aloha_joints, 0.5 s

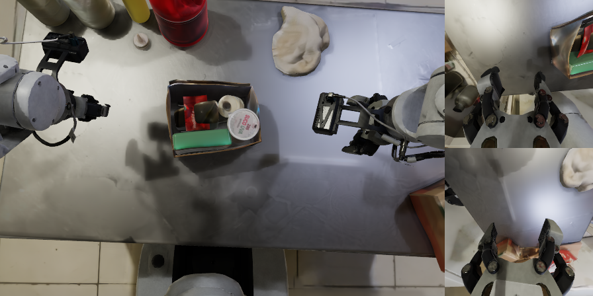R joints -119 49 111 -104 6 -39 42, 405 -272 213, 4 16 -99, 97 -23 0, 91. L joints 122 63 -105 -104 -61 11 -35, 436 268 197, 16 -2 -99, -14 -99 0, 66. Camera 299 2 861, 9 -2 -100, 2 -100 2
[2.131, 1.105, -1.830, -1.811, -1.065, 0.198, -0.611, 0.55, -2.072, 0.851, 1.937, -1.807, 0.102, -0.672, 0.731, 0.75]

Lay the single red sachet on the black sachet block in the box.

[2.118, 1.096, -1.820, -1.811, -1.054, 0.183, -0.619, 0.55, -2.072, 0.851, 1.937, -1.807, 0.102, -0.672, 0.731, 0.75]
